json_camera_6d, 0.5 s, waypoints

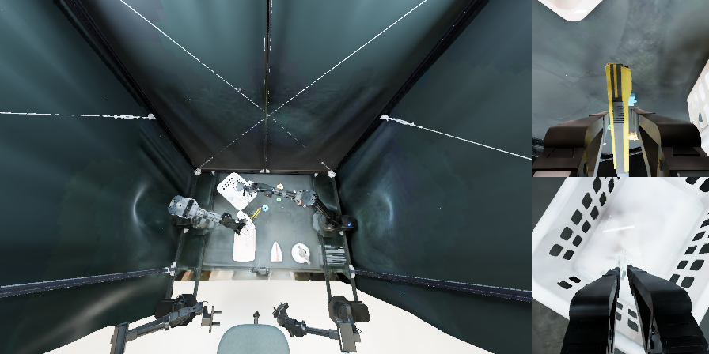R -166 133 1202, -57 30 77, 15 -88 45, 5. L -87 284 1145, 40 1 92, -70 -64 31, 20. Camera 1259, 2 -45 -89
{"right": {"position": [-0.166, 0.133, 1.202], "rotation": [-0.809, -0.368, -0.459, 0.147, -0.882, 0.448], "gripper": 0.005}, "left": {"position": [-0.087, 0.284, 1.145], "rotation": [-0.592, 0.768, 0.245, -0.702, -0.641, 0.311], "gripper": 0.020}}

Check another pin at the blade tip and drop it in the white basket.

{"right": {"position": [-0.157, 0.125, 1.192], "rotation": [-0.809, -0.391, -0.439, 0.180, -0.876, 0.448], "gripper": 0.016}, "left": {"position": [-0.087, 0.284, 1.145], "rotation": [-0.591, 0.769, 0.244, -0.703, -0.639, 0.311], "gripper": 0.000}}
